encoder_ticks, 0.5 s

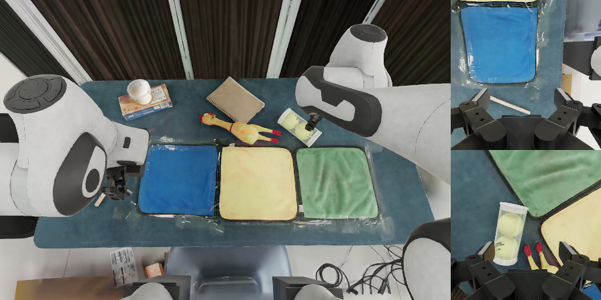R joints -4 8 3 -123 -1 132 76, 557 -263 201, 0 0 -100, -85 53 0, 85. L joints 0 -42 -1 -154 1 113 45, 330 252 315, 2 2 -100, -100 2 -1, 85. Camera 144 13 877, 41 1 -91, 1 -100 -1
2003,2137,2081,643,2040,3547,2917,85,2046,1572,2042,296,2061,3335,2564,85

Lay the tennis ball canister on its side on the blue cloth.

2009,2279,2074,739,2033,3586,3019,85,2046,1572,2042,296,2061,3335,2564,85
